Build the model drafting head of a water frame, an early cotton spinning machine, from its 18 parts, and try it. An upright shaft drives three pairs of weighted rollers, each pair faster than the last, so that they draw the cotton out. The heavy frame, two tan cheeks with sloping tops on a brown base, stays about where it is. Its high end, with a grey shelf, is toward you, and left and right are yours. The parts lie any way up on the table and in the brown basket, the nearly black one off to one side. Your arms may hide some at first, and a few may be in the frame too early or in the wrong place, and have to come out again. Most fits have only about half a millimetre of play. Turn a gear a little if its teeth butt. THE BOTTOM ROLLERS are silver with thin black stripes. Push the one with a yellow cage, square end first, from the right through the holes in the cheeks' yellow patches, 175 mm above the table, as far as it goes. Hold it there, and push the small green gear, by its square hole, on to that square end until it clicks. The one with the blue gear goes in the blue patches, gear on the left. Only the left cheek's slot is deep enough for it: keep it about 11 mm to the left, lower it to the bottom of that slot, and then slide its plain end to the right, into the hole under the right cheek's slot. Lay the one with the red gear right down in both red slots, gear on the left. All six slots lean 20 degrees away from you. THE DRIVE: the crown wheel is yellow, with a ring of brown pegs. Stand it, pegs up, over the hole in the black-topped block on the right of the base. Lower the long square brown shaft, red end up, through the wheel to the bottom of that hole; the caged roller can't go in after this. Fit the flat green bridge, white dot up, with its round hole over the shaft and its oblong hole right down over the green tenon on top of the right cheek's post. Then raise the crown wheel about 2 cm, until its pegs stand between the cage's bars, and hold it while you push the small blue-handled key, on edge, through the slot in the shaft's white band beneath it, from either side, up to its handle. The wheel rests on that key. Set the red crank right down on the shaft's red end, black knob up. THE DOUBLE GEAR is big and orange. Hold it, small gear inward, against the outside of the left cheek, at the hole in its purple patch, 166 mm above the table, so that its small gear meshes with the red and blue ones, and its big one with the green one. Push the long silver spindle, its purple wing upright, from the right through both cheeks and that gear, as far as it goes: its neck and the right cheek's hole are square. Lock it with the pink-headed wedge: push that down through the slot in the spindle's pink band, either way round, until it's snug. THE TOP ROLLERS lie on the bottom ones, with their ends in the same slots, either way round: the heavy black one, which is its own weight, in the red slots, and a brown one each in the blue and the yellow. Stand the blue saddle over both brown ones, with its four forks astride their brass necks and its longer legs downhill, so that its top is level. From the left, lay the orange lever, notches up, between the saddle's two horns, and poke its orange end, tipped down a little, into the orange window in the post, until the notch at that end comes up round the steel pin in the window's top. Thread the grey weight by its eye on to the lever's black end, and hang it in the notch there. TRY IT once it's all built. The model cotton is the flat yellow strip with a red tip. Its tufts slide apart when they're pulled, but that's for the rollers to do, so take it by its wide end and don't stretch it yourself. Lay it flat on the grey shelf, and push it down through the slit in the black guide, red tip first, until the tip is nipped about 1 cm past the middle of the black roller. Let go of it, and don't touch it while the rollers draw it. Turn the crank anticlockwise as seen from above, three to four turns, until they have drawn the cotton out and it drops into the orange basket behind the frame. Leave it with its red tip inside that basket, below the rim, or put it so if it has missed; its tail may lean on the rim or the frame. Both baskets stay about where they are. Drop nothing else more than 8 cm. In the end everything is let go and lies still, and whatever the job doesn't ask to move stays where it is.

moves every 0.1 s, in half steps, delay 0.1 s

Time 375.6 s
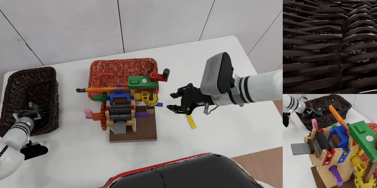C563 R522632311436574521531500595035e599609270 L387690330477568570405499470029e410600229

L500476500
L500454500
L494440501
L490440498
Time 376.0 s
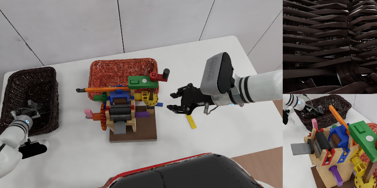C563 R522632311436574521531500595035e599609270 L388683330478568570405500470029e407597228

L492440498
L492438498
L495436497
L497434497
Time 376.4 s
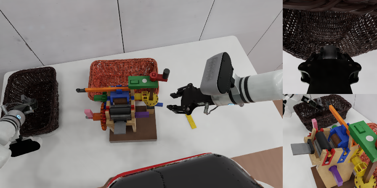C563 R522632311436574521531500595035e599609270 L388671330478568569405500470029e402589225

L524444495500504502490
L548456494500510502490
L557468490498512500490
L554472487498508500490
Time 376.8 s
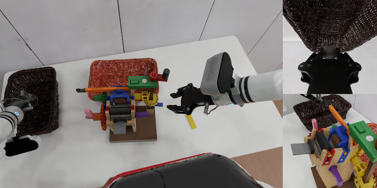C563 R522632311436574521531500595035e599609270 L397662329482569570403500475029e399584223

L560472489500508500490
L565472492500512500490
L563472491500510502490e494482507
L561472491500510502490
